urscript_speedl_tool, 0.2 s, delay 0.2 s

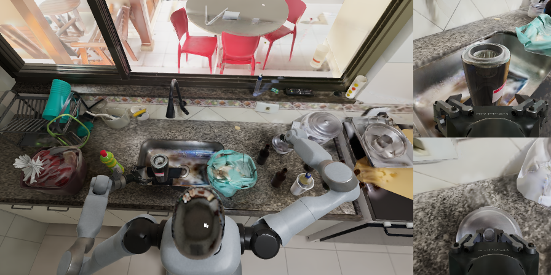R 485 1186 734, 15 86 49, 96 0 -29, 21. L -344 1218 526, 63 59 51, 66 -6 -75, 101. Camera 1287, -1 85 53, 100 1 0

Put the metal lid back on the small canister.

speedl(in_tool([0.001, 0.000, -0.002, 0.00, 0.00, 0.00]), a=5) # right
rq_move(244) # right
speedl(in_tool([0.000, 0.000, 0.000, 0.00, 0.00, 0.00]), a=5) # left
rq_move(0) # left
